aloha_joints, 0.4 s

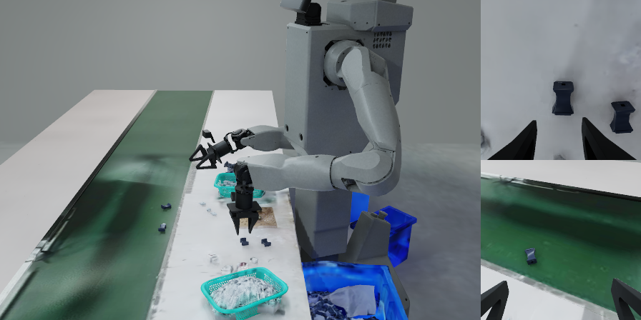R joints 30 -4 -2 126 -5 -26 1, 449 -239 145, 93 3 -36, 3 -100 -1, 89. L joints 30 57 -63 -113 -27 46 73, 412 210 55, 1 1 -100, -100 10 -1, 39. Camera 972 1697 886, -33 -88 -34, -94 35 0
[0.530, 0.991, -1.103, -1.975, -0.470, 0.808, 1.280, 0.44, 0.530, -0.075, -0.038, 2.191, -0.089, -0.461, 0.019, 0.99]

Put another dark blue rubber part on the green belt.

[0.513, 0.975, -1.111, -1.951, -0.477, 0.787, 1.257, 0.45, 0.530, -0.075, -0.038, 2.191, -0.089, -0.461, 0.019, 0.99]
